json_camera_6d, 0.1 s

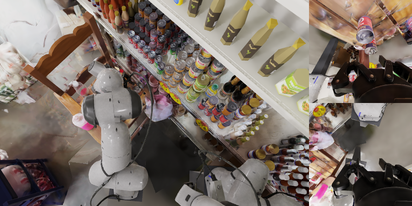R 139 411 792, -9 31 95, 13 95 -30, 72. L -154 -101 1287, 59 31 75, 6 -94 34, 72. Camera 1335, 0 -30 -95
{"right": {"position": [0.139, 0.411, 0.792], "rotation": [0.988, -0.093, 0.126, 0.127, 0.945, -0.300], "gripper": 0.072}, "left": {"position": [-0.154, -0.101, 1.287], "rotation": [-0.808, 0.156, 0.568, 0.058, -0.938, 0.341], "gripper": 0.072}}

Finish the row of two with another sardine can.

{"right": {"position": [0.139, 0.411, 0.792], "rotation": [0.987, -0.093, 0.128, 0.128, 0.945, -0.301], "gripper": 0.071}, "left": {"position": [-0.156, -0.109, 1.308], "rotation": [-0.803, 0.127, 0.583, 0.071, -0.949, 0.306], "gripper": 0.072}}
